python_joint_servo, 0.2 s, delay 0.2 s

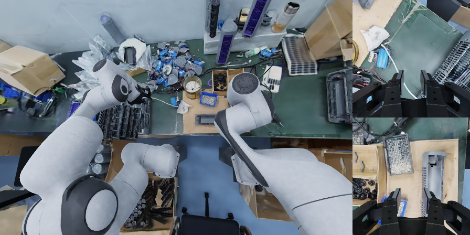R joints 10 -47 21 -168 4 127 67, 289 -148 239, 16 -15 -98, -99 -1 -16, 34. L joints -8 -33 28 -156 5 119 111, 318 340 234, -8 -20 -98, -60 79 -12, 26. Camera 47 31 939, 22 18 -96, 4 -98 -17
right.servo_j([0.169, -0.821, 0.364, -2.935, 0.069, 2.225, 1.177])
right.gripper.move(0.034)
left.servo_j([-0.136, -0.571, 0.491, -2.721, 0.088, 2.072, 1.939])
left.gripper.move(0.026)

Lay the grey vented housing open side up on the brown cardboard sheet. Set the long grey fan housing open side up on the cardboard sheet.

right.servo_j([0.220, -0.751, 0.573, -2.980, 0.108, 2.366, 1.400])
left.servo_j([-0.243, -0.394, 0.693, -2.640, 0.096, 2.096, 2.439])
